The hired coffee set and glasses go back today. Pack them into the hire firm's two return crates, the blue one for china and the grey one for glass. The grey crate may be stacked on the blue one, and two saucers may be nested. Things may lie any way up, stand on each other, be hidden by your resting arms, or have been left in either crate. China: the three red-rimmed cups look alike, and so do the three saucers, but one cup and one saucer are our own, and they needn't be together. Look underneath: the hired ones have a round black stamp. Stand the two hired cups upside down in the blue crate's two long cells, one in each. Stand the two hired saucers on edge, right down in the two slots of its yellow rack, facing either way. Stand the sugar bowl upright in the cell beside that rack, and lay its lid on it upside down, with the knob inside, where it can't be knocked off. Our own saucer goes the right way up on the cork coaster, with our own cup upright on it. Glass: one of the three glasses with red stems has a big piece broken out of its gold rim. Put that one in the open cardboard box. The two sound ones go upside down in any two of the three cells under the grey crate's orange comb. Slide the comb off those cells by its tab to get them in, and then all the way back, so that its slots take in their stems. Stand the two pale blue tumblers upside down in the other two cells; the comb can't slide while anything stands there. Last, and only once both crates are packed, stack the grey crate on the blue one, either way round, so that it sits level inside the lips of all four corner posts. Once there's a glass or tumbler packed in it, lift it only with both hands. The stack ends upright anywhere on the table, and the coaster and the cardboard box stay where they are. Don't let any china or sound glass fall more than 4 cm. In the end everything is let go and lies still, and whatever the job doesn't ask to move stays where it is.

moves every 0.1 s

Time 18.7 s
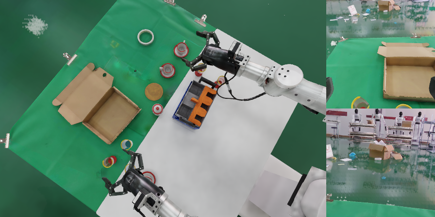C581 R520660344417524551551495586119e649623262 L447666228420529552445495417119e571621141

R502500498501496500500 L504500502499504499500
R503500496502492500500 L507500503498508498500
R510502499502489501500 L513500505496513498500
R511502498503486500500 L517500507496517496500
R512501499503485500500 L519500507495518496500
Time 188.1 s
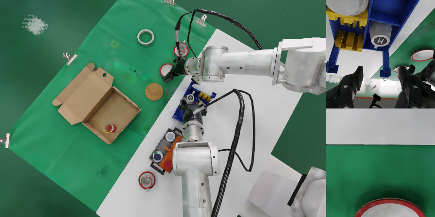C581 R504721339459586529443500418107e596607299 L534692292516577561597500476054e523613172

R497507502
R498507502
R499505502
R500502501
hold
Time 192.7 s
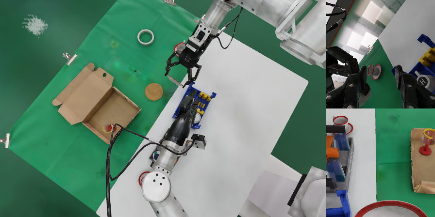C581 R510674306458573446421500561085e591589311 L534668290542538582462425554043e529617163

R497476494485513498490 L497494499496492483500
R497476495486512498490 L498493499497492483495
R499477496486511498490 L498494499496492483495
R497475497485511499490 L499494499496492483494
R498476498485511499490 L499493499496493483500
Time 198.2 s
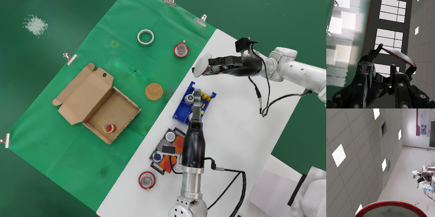C581 R527627304408465484464593507085e644620279 L528637287510499599516599499028e546617140

L501492499499497481500
L502493499499497481500
L503493499500498482500
L503494499500498482500
L502494499500498482500
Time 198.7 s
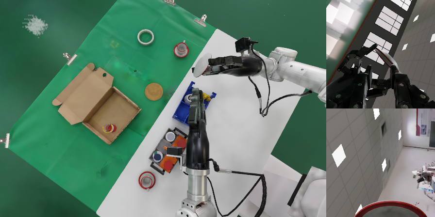C581 R527627304408465484464593507085e644620279 L528633287503497600553585500028e548616136

L503493499500498481500
L502493499500497481500
L503492499500497482500
L503493499500498482500
L502493499500498482500
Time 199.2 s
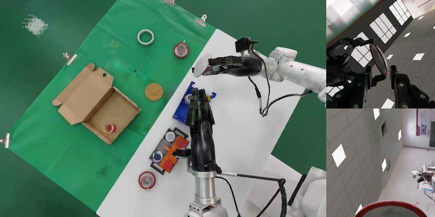C581 R527627304408465484464593507085e644620279 L527629286497497600579561504028e550615134

L502496500500499490500e509502499
L503495500501499490500e511503500
L498492499501497484500
L501494500501498487500
L503496500501499492500
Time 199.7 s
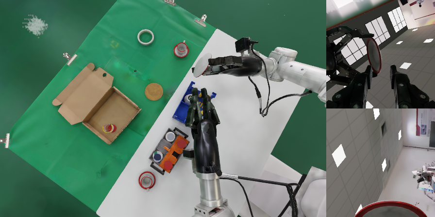C581 R527627304408465484464593507085e644620279 L527627286493497600590544507028e553615132

L502499500500499495500
L502498501
L502499501
hold
hold
R494501497503499500490 L499503496498501504500
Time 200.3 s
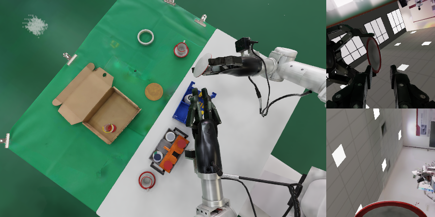C581 R526627303408465484464593508085e644620280 L528627285493498600591541508028e553614131

R488502494507498499490 L496506490496501507500
R480503491513496498490 L492511483494500512504
R475504489517495497490 L490514478492500516500e498486483
R472503489518495498490 L488517475491501517508
R472503487519495498490 L487516475491501517506
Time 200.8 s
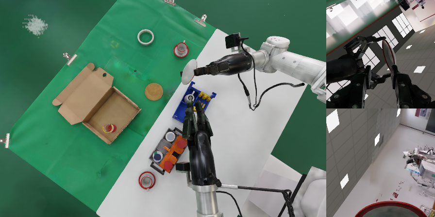C581 R516630298408474471466590526085e638619286 L524633277493508599580560501031e551609125

R472504488519495497490 L488516475491501517509
R472503487518495498490 L488516475492501517506
R474503487518495499490 L488517474491502517509
R476505488519494499490 L488517474491503517507
R479507490519494500490 L488516475491503517509
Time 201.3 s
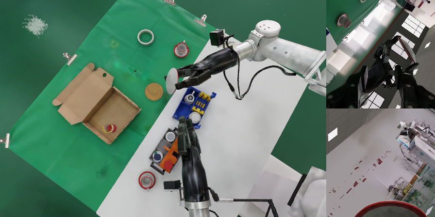C581 R502634291411492455466576555085e629616294 L517642263492522597554583486042e548599116

R481508492518494501490 L488517474491503516506
R484511492518494501490 L489516474491504516509
R485510492518493501490 L488516475490504517507
R487511492517493501490 L488517475490505517509
R488511493517493502490 L489516475491506516506
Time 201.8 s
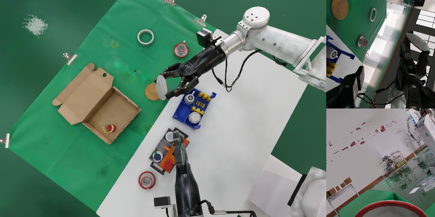C581 R494640287417508445457554572085e619612300 L512649250491536593525591468052e547590111

R490513493518492502490 L488517474491506515508
R490513494518492502490 L487518473490506515506
R490513495517492502490 L487518473490506516509
R492514494517492502490 L488517474491507516507
R493515496517492503490 L489517474491508515509
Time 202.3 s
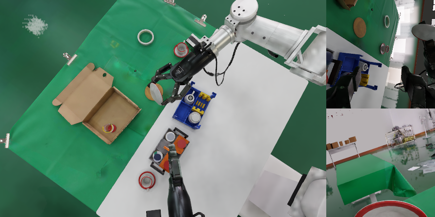C581 R490648284425524438444527578085e609608304 L506658238490548587493587452062e545583108

R494516497517492503490 L487517473490508515507
R496517497516492503490 L487517474490508514509
R497518498516491504490 L488517474491508514506
R499520499516491503490 L488517474491509514508
R499519500516491503490 L488517473490509513506
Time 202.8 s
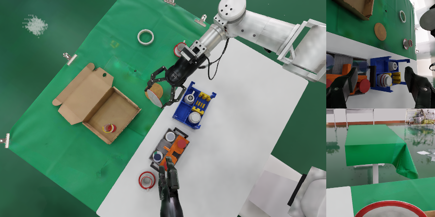C581 R488658282433539436431499572085e601603305 L500666225489559580463572442071e544578106

R500520501516491504490 L487517474490510514507
R501521501515491504490 L488517474490510513505
R501513501509495502490 L492510484494505507500
R501510502508495502490 L493508486495505506500
R502513502510494503490 L493510484494508508500
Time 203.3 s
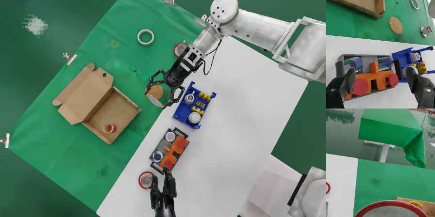C581 R489665283438548438423481561085e596601305 L496672216488566574444557440075e542575106

R501513501509494502490 L491510483494507508500
R501508501505497501490 L494505491497503505500
R500505501504498501490 L496505492498503503500
R501507502506497501490 L496506491497504504500
R502508501505496501490 L494505492497503504500
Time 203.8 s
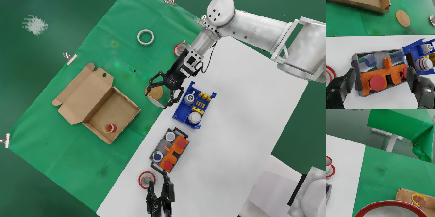C581 R489670283441553439420472553085e594600305 L494676210488571570433547442075e541574106

R501505501504497501490 L495504493497503503500
R501505501504498500490 L495504493497503503500
R501505501504498501490 L497504493498503503500
R502506502504497501490 L498504493498503503500
R502506502503498501490 L497504495498502502500
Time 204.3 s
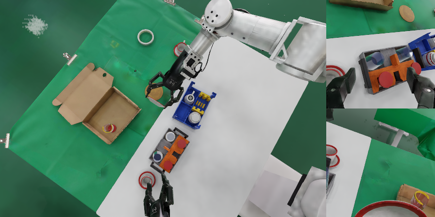C581 R489672283443556440418467547085e593600304 L492678207488573568428541444075e541574106

R501502501 L498502497
hold
hold
hold
R501508503507496502490 L495507489496506505500
R501516504514491504490 L490514478492511510500
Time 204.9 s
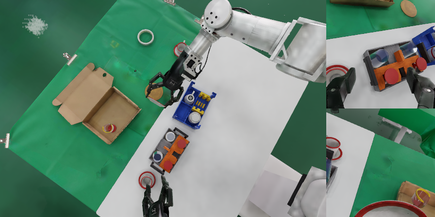C581 R490675284444559442417461540085e593600304 L491680204488575565422534447075e540574106

R501519504515489504490 L487516474491512511500
R499516503515489504490 L488516475491513510500
R500517506515490504490 L488516475490513510500
R500516505515488505490 L487515476490513510500
R499516506514488504490 L489515477491513509500
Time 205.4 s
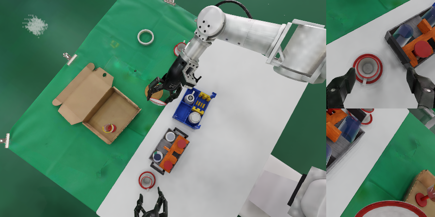C581 R490684286450570449416447509085e590599303 L485688191488583554407509465075e537574107

R499515507514489504490 L489514477492512508500
R499515508515489504490 L491511483494509506500
R500515507515488505490 L494508489496506504500
R499515506514488504490 L498504495498503502500
R500515506514489504490 L500502499
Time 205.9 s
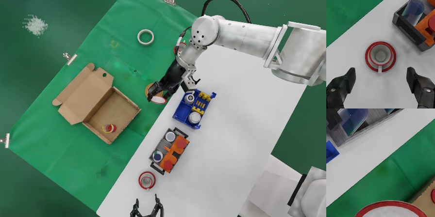C581 R490692290454579459422442477085e588598302 L482693184487587548403499477075e536575108

R498513507514489504490
R500514507514487504490
R498513507514487504490
R498512508514488504490
R497511507514488504490
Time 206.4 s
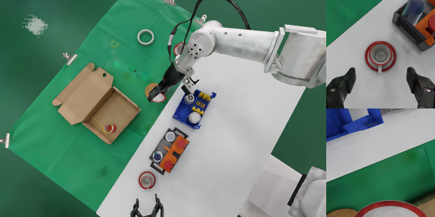C581 R489699295455585471435447446085e588599301 L482693184487587548403499477075e536575108

R498511507514488503490
R497510508514487503490
R497510507514487503490
R497509508514488503490
R496509507514487503490
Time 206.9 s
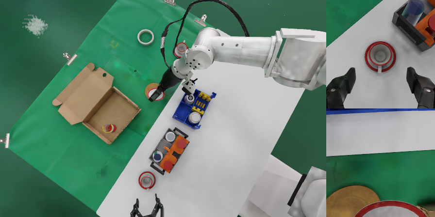C581 R487704300455588484453461421085e588600300 L482693184487587548403499477075e536575108

R496509508514487503490
R496508508514487503490
R496508508514487503490
R496508507514487503490
R496510507514487503490
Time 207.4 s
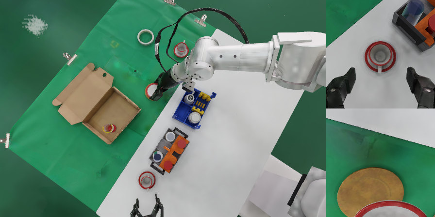C581 R485708305452588496475483405085e588602299 L482693184487587548403499477075e536575108

R496510507513487502490
R497514507512488502490
R498517509512490502490
R502520505507495501490
R502518500
